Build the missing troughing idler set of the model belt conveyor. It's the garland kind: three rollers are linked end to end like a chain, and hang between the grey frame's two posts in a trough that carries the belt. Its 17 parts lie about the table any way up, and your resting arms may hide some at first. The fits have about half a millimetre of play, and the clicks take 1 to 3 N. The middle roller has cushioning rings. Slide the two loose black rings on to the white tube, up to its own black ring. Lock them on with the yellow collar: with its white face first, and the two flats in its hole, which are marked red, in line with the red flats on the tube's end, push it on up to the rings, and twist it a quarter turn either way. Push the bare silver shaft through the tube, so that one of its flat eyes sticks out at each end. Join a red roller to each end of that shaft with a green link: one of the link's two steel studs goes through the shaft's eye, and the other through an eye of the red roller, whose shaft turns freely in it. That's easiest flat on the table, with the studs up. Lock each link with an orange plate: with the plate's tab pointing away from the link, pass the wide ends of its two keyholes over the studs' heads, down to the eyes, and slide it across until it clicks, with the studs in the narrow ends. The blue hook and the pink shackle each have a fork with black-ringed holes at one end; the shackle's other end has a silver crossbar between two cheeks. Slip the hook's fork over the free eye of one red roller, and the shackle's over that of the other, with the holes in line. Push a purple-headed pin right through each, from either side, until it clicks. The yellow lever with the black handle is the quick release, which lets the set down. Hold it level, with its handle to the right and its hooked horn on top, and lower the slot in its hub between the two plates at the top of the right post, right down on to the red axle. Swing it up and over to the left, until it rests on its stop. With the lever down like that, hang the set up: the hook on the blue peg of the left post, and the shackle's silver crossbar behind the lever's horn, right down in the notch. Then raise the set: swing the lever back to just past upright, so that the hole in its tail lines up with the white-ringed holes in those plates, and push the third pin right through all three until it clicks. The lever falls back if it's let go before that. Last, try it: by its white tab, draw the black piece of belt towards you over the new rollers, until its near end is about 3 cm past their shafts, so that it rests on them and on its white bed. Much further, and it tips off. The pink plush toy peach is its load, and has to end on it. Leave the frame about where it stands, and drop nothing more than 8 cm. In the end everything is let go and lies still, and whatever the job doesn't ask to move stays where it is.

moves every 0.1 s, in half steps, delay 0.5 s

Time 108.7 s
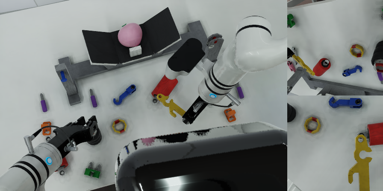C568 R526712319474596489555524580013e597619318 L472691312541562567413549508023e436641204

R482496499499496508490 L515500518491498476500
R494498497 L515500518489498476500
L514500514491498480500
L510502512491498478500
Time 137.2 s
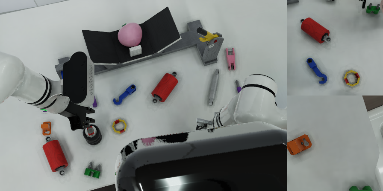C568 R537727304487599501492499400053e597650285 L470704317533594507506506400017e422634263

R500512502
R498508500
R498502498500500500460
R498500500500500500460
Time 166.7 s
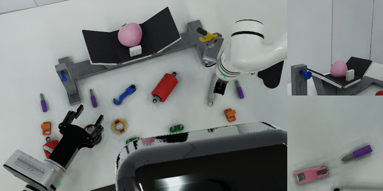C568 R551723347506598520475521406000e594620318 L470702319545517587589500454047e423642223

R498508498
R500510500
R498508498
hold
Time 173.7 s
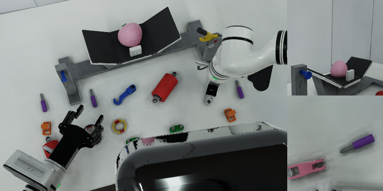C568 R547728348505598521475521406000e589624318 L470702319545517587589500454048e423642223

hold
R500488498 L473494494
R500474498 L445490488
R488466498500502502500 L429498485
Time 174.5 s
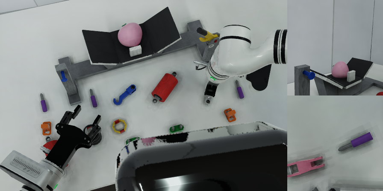C568 R546726347505598520475521405000e588623319 L465701317545517588589499454048e421640223

R435476472497498508540
R438478470495500505522
R438478470495500505509
R435480472495500505500
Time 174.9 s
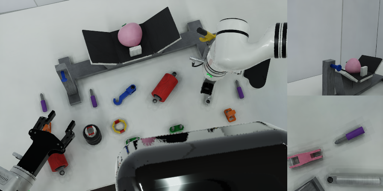C568 R541720345504598519474519405010e586621320 L453702315545517588589500455048e419638225

R438484470495500505500
R434484468495500505500e458512496
R436486468495500505500e458512494
R436490470495498505500
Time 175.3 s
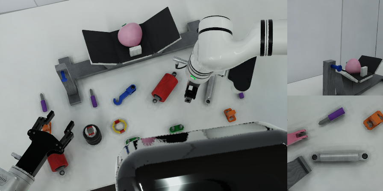C568 R528716340500599516473515405051e579620321 L453702315545517588589499454048e419638225

R434492470495498505500
R434492468495500505500
R434494466495500505500
R434498468495500505500
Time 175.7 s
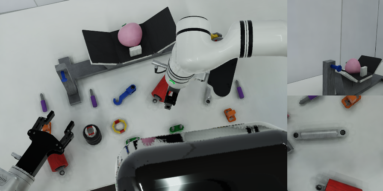C568 R515712333496599512472511405051e571621321 L453702315545517588589500454048e419638225

R438498468495500507500
R461498478
R468500483
R468500485498500502500
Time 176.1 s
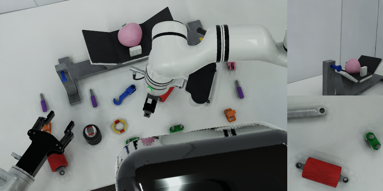C568 R503711328493599509471507404051e562622319 L453702315545517588589500454048e419638225

R466500483
R473500488497500504500
R477500489
R483500493e488486502
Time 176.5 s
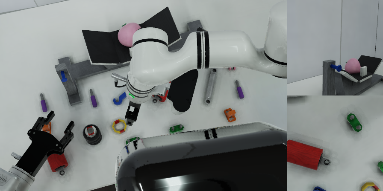C568 R494711324490599507471504404051e555622317 L453702315545517587589500454048e419638225

R483500493e488484502
R484496498
R488498496500500502500
R489500492
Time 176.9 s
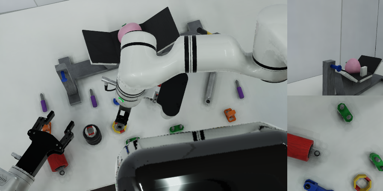C568 R489711321489599505471502404051e550622316 L453702315545517587589500454048e419638225

R487500494
R490498497
R494498497e499486506
Re501486506
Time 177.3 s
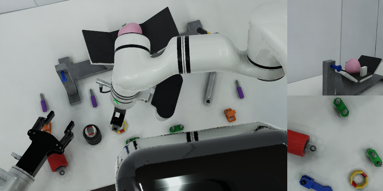C568 R486712320488599505471501404051e548620315 L453702315545517587589500454048e419638225

R495496503
hold
hold
hold
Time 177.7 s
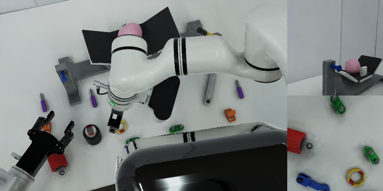C568 R485712319488599505471501404051e547620315 L453702315545517587589500454048e419638225

R502524502
R504550501
R505538495
R501532494
R500538498498500502500
R503538496
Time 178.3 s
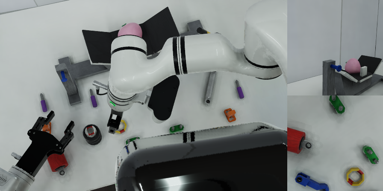C568 R484713320487599505471501404051e547619315 L453702315545517587589500454048e419638225

R503530496e495504495
R501518496e494494499
R494510497
R496512501
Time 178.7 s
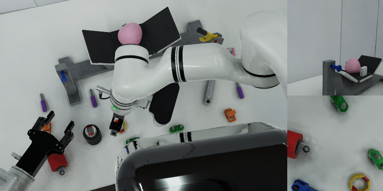C568 R485721320487599505471501404051e546623313 L453702315545517587589500454048e419638225

R498514498
R497514495
R499514496
R499510496
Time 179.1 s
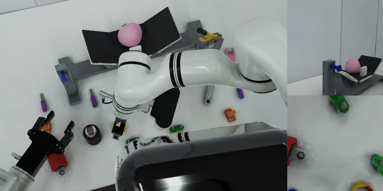C568 R486726319487599504470500404051e545624312 L453702315545517587589500454048e419638225

R499510496e492494499
R499512496e490492499
R494504499500500502460
R498500500500500500460
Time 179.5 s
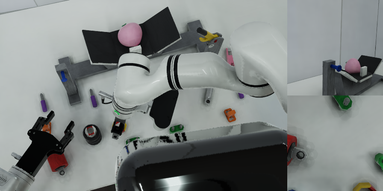C568 R485729320487599504471500404051e544625310 L453702315545517587589500454048e419638225

R500500498500500500463
R500500498500498500466
R500500500500500500466
R500500500500500500466
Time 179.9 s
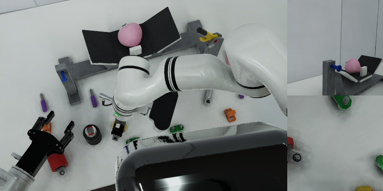C568 R485730319487599504470500404038e543624310 L453702315545517587589500454048e419638225

hold
hold
hold
hold
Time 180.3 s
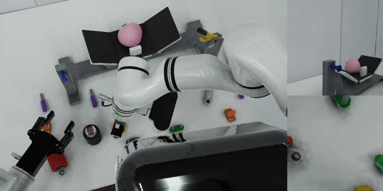C568 R485730319487599504471500404036e544624311 L453702315545517587589500454048e418637223

R506472501 L514492486489494504507
R512444504 L529484470476486509507
R535444521 L530494450474486508505
R553454526 L531510442476486509500
R559464525 L536510449481488505500
R559466525 L533520456483488504500
R563468524 L532534460485488504500
R561470525 L534534463486490502500
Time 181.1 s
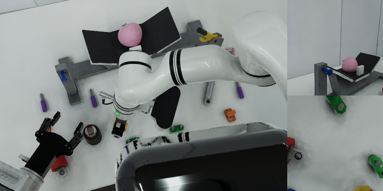C568 R487722318486599503472499404036e548620315 L460699310539528588591500459054e417632213

R561472523 L524546477490492500500
R565474522 L512562490492492501500
R563476522 L509564493494494501500
R563478522 L510560498496494501500
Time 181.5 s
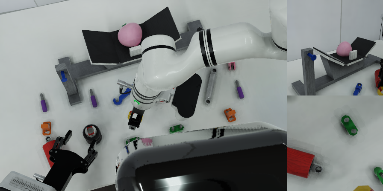C568 R499714322487599503472499404036e560614322 L468703301531541586594500466054e424630200

R564482520 L508560499496496501500
R562484519 L510554501496496501500
R539490512e541500496 L508532503
R531494509e533504495 L505508505
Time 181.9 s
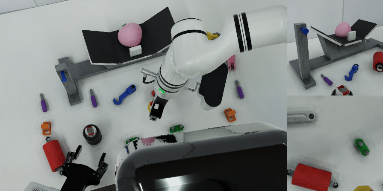C568 R511709325487599504472500404036e572609325 L471715296526547584596500471054e433634197

R533498507 L501498504
R533496511
R525496506
R520498503
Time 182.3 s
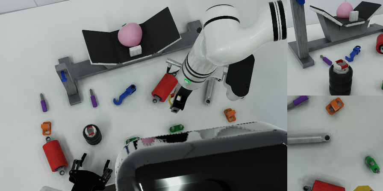C568 R522705329487599504471500404036e583606326 L472726296523551583596500473054e437640200

R516498504
R512498504
R512498502
R512498502
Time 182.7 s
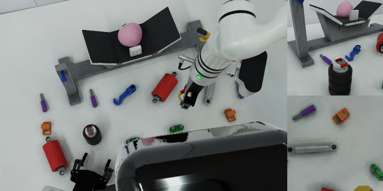C568 R528705330487599504471500404036e589606325 L472726296523550583596500473054e438640201

R512498502
R510498501
R506500501
hold
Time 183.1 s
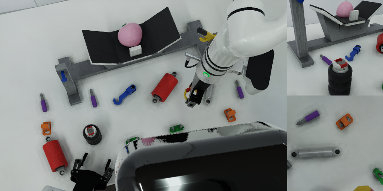C568 R530704331487599504471500404036e591605324 L472726296523550583596500473054e438640201

hold
hold
L489500523
L479498543
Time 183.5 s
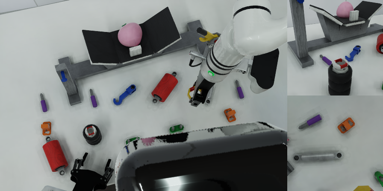C568 R532704331487599504471500404036e593604324 L472726296523550583596500473054e437641201

L485496534
L490502527
L490508529
L489506533
L494506523
L497506518
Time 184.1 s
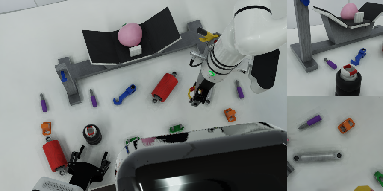C568 R532704331487599504471500404036e593604324 L470725302523550584596500473054e436642204

L502508514
L502510512
L502508510
L501506508
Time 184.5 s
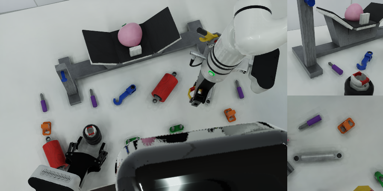C568 R532704331487599504471500404036e593604324 L468726308523550584596500473054e435643208

L501506506
L499506506
L501506506
L499504504500500500460
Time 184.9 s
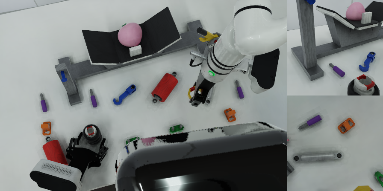C568 R532704331487599504471500404036e593604324 L468728310523550583596500473054e435645210

L500502502500500500460
L500500500500500500460
L500500500500500500460
L500500500500500500460
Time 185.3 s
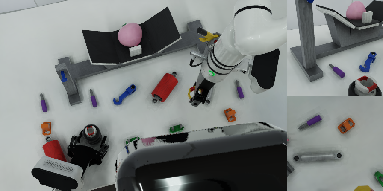C568 R532704331487599504471500404036e593604324 L469729312523550583596500473054e435646212

hold
hold
hold
hold
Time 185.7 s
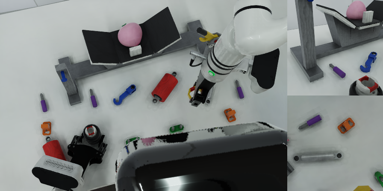C568 R532704331487599504471500404036e593604324 L469729312523550583596500473043e435645211

R479486495499512504490 L508472501498504502490
R459474490499524510490 L516444504497508504490
R469482493501514506490 L504464501
R471484494499514506490 L520486499494512511490
R457476490499524510490 L547480509493524517490
R469482491499514506490 L537478512499516510490
R469486491499514506490 L535490509496518512490
R457482492497526510490 L551486514496526516490
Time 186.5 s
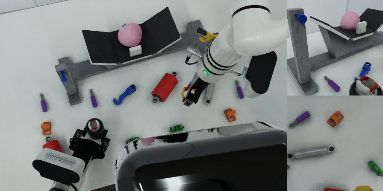C568 R527701330483598505460498408036e592604324 L471721313526550583595501470043e435644209

R446480486496526512490 L563478522498532516490
R449482486496526512490 L560488519498530516490
R467490489499512508490e488518498 L534494513499518510490
R473494492499510506490e488520498 L531496511499516508490
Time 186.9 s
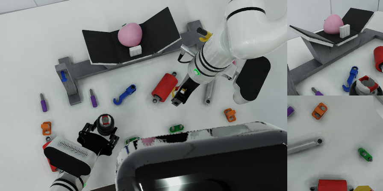C568 R521697328479598507446494416036e590604325 L479718314532557576589510456043e436645210

R473496492497516506490 L533500511499518510490
R471496490497514506490 L536494514501518508490
R479496493497510504490 L525498508501514506490
R479496495497508504490 L512498504502506502490
